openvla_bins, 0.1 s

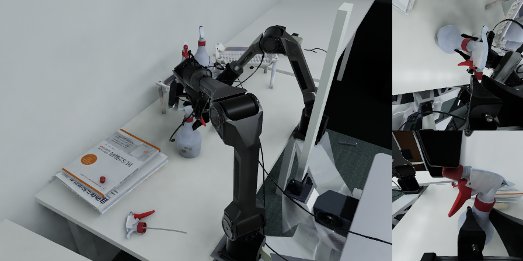R -22 -23 1185, -54 71 -45, -82 -34 45, 35. L 26 -77 1107, 21 39 90, 10 -92 37, 14. Camera 834, 0 -79 -62

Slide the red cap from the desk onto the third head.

128 128 128 128 128 128 0 127 128 128 131 122 136 18
